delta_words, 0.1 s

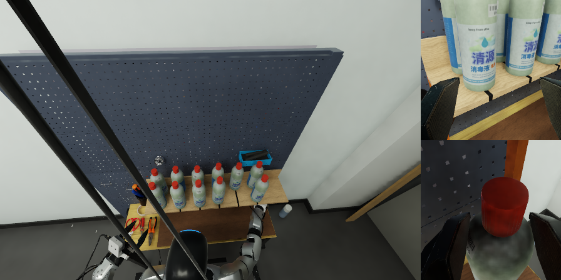R 338 957 446, 50 30 81, 85 0 -53, 46. L -280 729 207, 47 0 88, 88 -1 -47, 62. Camera 1145, 1 72 70, 100 -1 0

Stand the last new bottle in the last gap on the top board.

R up 1 tipaway 0 close 46 L right 0 tipaway 0 open 1
